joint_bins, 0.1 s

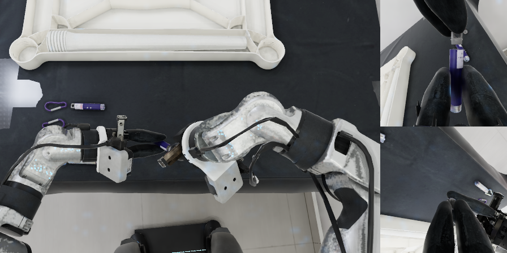R joints -96 -52 65 -2 -32 -61 51, 265 -13 141, 12 38 -92, -60 77 24, 3. L joints -55 47 -44 26 -21 -39 -56, 285 18 112, 1 -93 -35, -81 20 -55, 12. Camera 149 -8 719, 26 -5 -96, -11 -99 3

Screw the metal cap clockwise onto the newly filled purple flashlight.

128 130 128 131 126 127 126 0 128 128 128 128 128 128 128 0
